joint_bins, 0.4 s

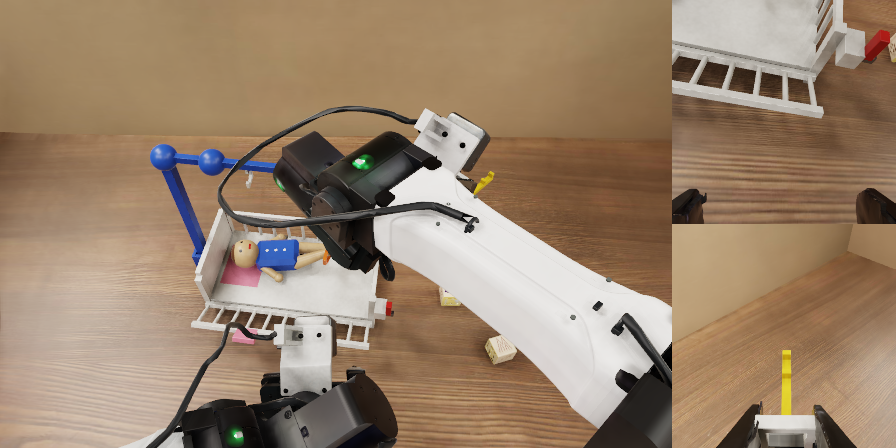R joints 43 109 103 -76 69 80, 385 -111 285, 67 -65 -36, -69 -72 1, 22. L joints -64 71 39 -26 -35 -58, 213 35 127, 70 -14 -70, 0 -98 20, 61. Camera 7 -5 703, 60 6 -80, 5 -100 -4

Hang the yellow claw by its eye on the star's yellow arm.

128 128 128 128 128 128 29 148 125 135 84 160 95 173
